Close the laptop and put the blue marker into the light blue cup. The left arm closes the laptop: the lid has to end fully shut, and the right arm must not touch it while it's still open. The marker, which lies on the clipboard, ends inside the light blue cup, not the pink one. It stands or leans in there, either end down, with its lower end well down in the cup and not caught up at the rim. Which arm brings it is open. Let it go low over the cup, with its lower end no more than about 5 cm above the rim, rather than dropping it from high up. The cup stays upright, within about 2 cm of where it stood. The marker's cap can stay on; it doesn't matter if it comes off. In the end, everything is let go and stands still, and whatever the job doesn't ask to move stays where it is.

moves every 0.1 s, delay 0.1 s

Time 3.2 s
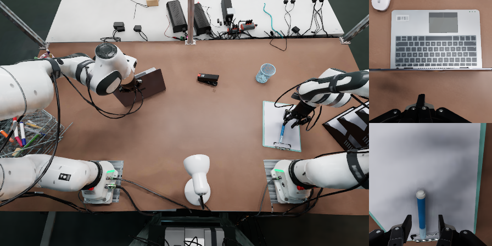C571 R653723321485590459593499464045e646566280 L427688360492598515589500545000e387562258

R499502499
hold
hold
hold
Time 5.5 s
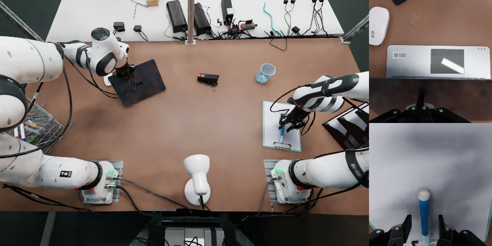C571 R650729316484590459593500464044e645568284 L411699391492599515588500547000e385570286

R500500500500501499460 L488525531
R501500499500501499474 L488530530
R501500499500501499487 L488534529
R501500499500501499487 L490529525
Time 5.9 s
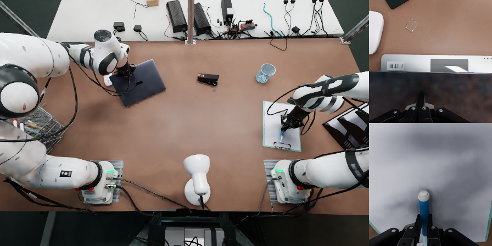C571 R649729317483590459593500463013e645568284 L407707398492599515588500547000e385575295

R501487499500501499487 L491533524
R501477499 L492534522500503501500
R501469499 L493532520
R501463498 L494528517
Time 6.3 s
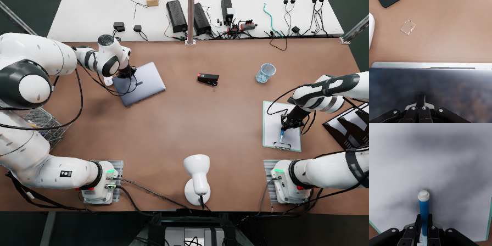C571 R649728317483590459592500462013e646567282 L405718403493599515588500547000e385581303

R502461496 L495523514
R503464495 L496517512
R504469494 L497513510
R505475492 L497509510
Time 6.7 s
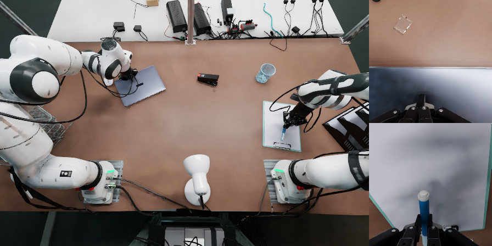C571 R648720318483590460592501461013e646565275 L404726405493599514588499547000e385586308

R506479491 L497507509
R506481490 L497507509
R507482490 L497507508
R507481490 L497507508
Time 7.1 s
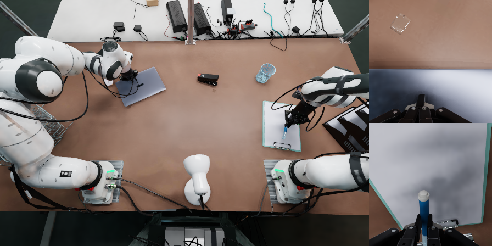C571 R648716319482590460592501461013e647564270 L404729406493599514589499546000e385588310

R507483491 L497506508
R507485491 L497505507
R508488491 L497505506
R508489490 L497505506
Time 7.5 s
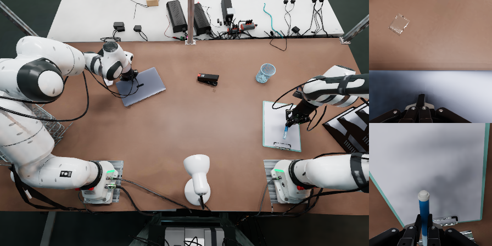C571 R648714319482590460592501461013e647563268 L404729406493599515589499546000e385588310

R508490490 L497505506
R508490490 L497505506
R506491492 L498505505
R503494495 L498505503
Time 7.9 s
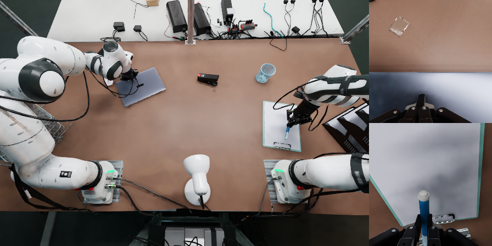C571 R649713317484590459593500462013e647563266 L404729407492599515589500546000e386589310

R501497496 L499505501
R500500498 L499505499
L499505498
R500502500 L499505498
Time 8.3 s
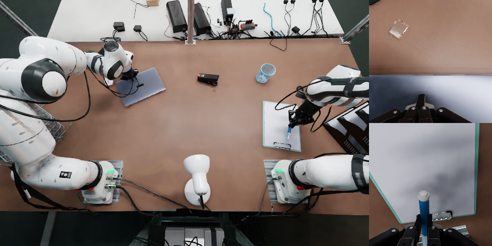C571 R649711316484590460593500462013e648563263 L404729408492598516589500546000e386589311

R501502501 L499505498
R501502502 L499505498
R501502502 L499505498
R501502502 L499505498
R501502502 L499505498
R501502502 L499505498
R501502502 L499505498
R500498509502500499490 L499498498
R499493517503501498490 L499490498
R497482539509502495490 L500471496499501500540
R494472557513503492490 L501452494499501500540
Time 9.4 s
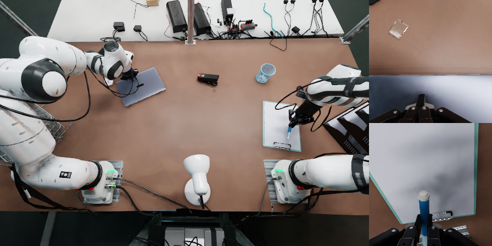C571 R650711318484591461592500461013e648563262 L404729408492598516589500545001e386589310

R490462574518504489490 L503433487499500500540
R486456582521505487490 L506418478498500499540
R484455585523506487490 L508418471498500499540
R484456586523506487490 L508425465497500499540
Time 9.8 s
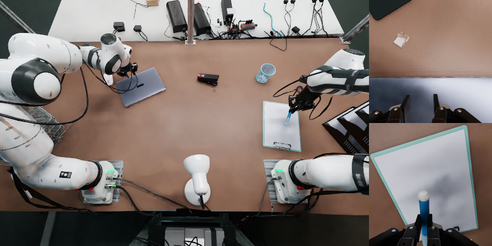C571 R648700343495598480589495455013e646562261 L405714410491598517589500545051e386583305

R485461586524506487490 L505442464497500499538
R486465588524506486490 L503457466497500498525
R485471590525507485490 L501473471497500498513
R484477592525507485490 L500482475497500498500
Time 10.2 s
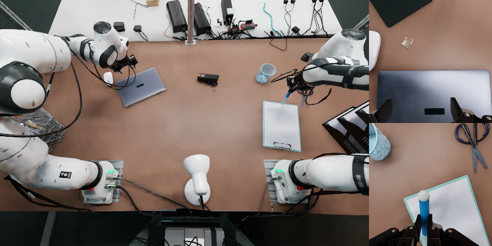C571 R646687368511599507585494448013e644563261 L407701406491598518589500545088e386577297

R484487596525508485490 L500487478497500498500
R484495599525508485490 L501487479497500498500
R486504595524508486490 L501486481497500498500
R486509591522507488490 L501486481497500498500
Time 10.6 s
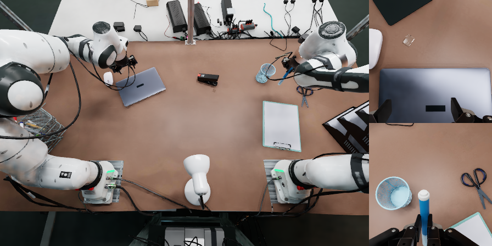C571 R643680391529591530580495440013e642564269 L407702405491598517589500545088e386576295

R487513575518505491490 L500485484
R488513562514504493490 L499485489
R488511545510502495490 L498488494
R489508533507501497490 L499493498
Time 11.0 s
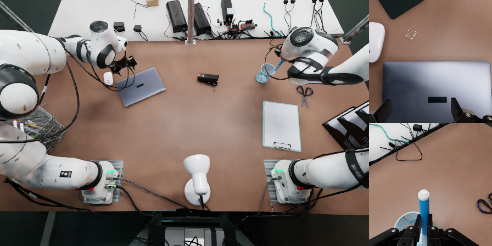C571 R641682411541580545575498434013e639568284 L407699401492599514589500545088e385574293

R492506522505501497490
R494504516503501498490 L501502502
R495504511 L501504503
R496504508 L501503503
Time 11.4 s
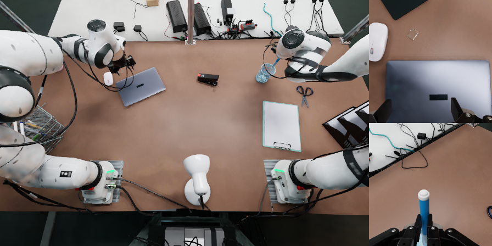C571 R640682417543576549575501433013e638570289 L406697400492599515589500545088e385573290

R496505506 L501503504
R496506505 L501503504
R496506505 L501503504
R496506505 L501503504
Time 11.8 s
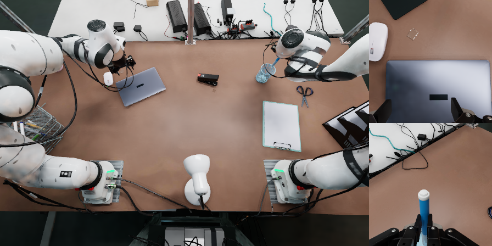C571 R640682417543576549574501433013e638570289 L406697400492599515589500545088e385573290

R498504504 L501503504
R499502503 L501502504
L501501505
L501500505
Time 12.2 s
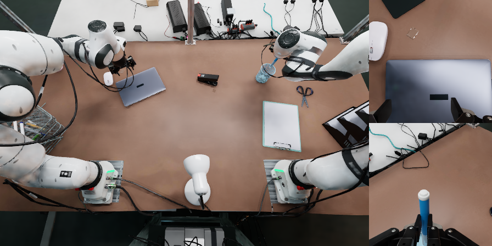C571 R639684419544576549574500433013e637571291 L406698400492599514589500545088e385573291

R501498498 L501499504
R501498498 L501499502
R500499498
R500499498
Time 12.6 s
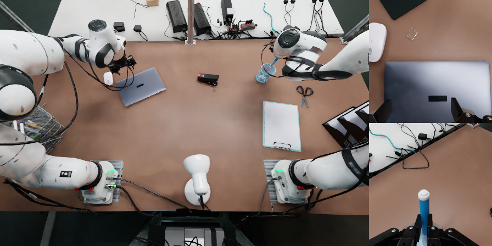C571 R639684419544576549574500433013e637571292 L407698401493599515589500546088e385573292

R500499498
R500499498
R500499498
R500499498
R499512497
R499525496
R497538495
R496548496
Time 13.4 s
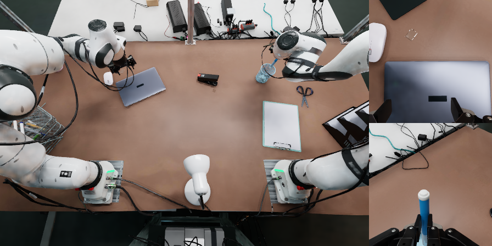C571 R639687418545575549574500433013e637572293 L407698401493599515589500546088e385573292

R494553498
R493553499
R494542501
R494529504
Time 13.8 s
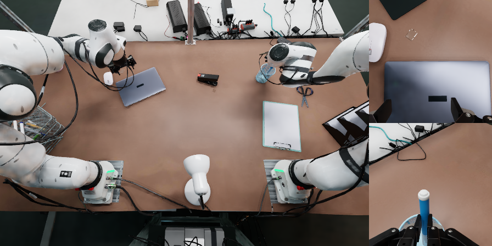C571 R639699416546575548574499432013e636575298 L407698401493599515589500546088e385573292

R495516507500499502531
R495508508501499502531
R495505507501499502531
R496505506501499502520
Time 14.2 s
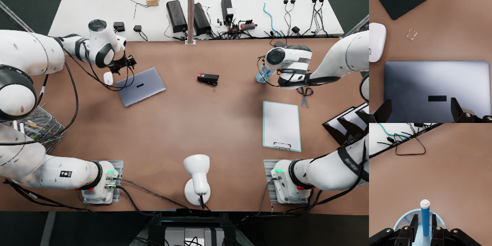C571 R639703416546575548574499432031e635577301 L407698401493599515589500545088e385573292

R488485496500499502507
R481464488
R475444479
R473428469
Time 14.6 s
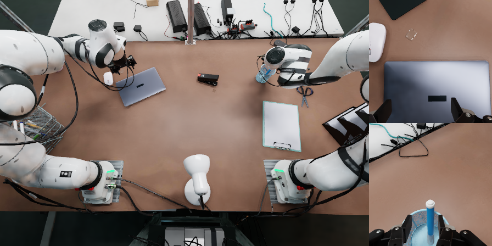C571 R634698417544574550574501433045e635575297 L407698401493599515589500545088e385573292

R483443467
R492464468
R500487474496500500500
R503502480495500501500
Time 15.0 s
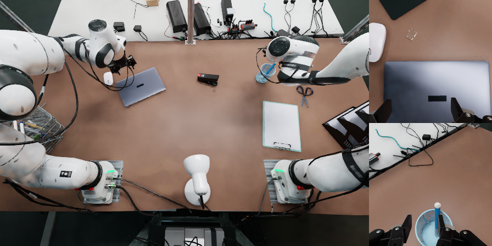C571 R629682413544573552575503433045e635570287 L407698401493599515589500545088e385573292

R503506485495501501500
R502504487495501501500
R502501491497500500500
R502498494
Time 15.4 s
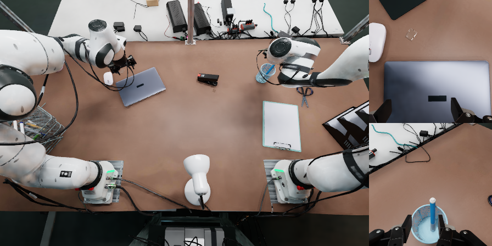C571 R630684410544575550574501433045e635569286 L407698401493599515589500545088e385573292

R501496496
R500496496
R500497498
R500498499
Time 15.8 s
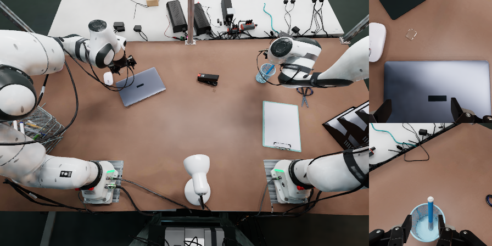C571 R630684409544575549574500433045e636569285 L407698401493599515589500545088e385573292

hold
hold
hold
hold
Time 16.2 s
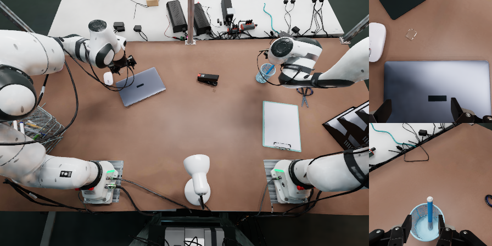C571 R630683409544575549574500433045e636568284 L407698401493599515589500545088e385573292

hold
hold
hold
hold
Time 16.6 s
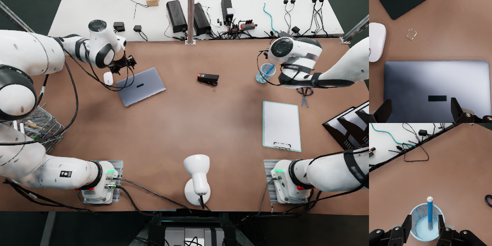C571 R630683409544575549574500433045e636568284 L407698401493599515589500545088e385573292

hold
hold
hold
hold
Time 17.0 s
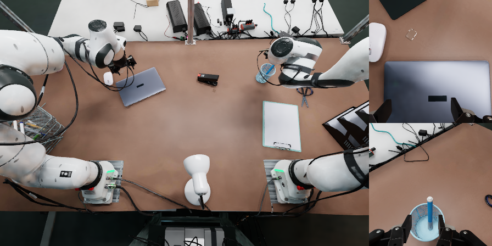C571 R630683409544575549574500433045e636568284 L407698401493599515589500545088e385573292

hold
hold
hold
hold
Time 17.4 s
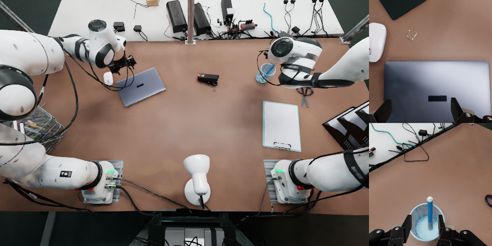C571 R630683409544575549574500433045e636568284 L407698401493599515589500545088e385573291

done
